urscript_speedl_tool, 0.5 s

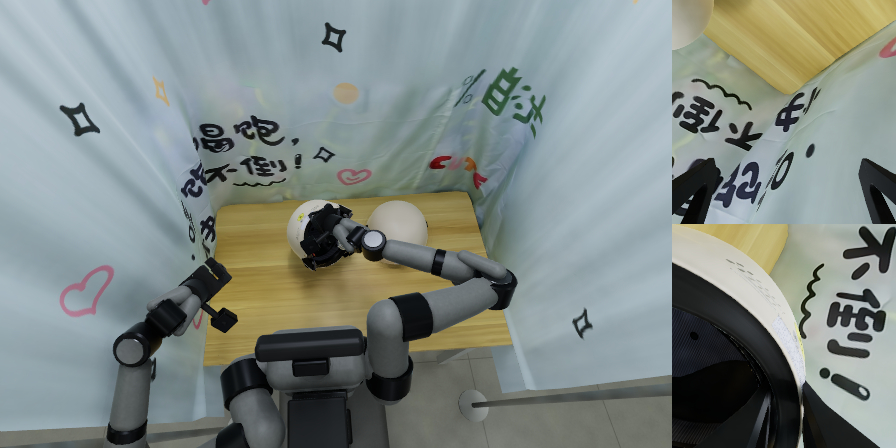R -82 940 524, -62 56 55, -43 -83 36, 19. L -318 815 285, -6 82 57, -74 35 -58, 89. Camera 1221, -1 88 47, 100 2 0

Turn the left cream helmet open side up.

speedl(in_tool([0.089, -0.037, 0.003, 0.11, -0.12, -0.67]), a=5) # right
rq_move(255) # right
speedl(in_tool([0.000, 0.000, 0.000, 0.00, 0.00, 0.00]), a=5) # left
rq_move(2) # left
